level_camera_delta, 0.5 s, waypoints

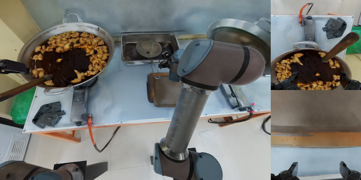R 295 807 657, -1 91 42, -100 0 -2, 88. L -399 353 249, -5 89 45, -99 0 -10, 88. Camera 856, 4 88 47, 100 -5 0

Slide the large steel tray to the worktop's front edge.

R500528485500499499500
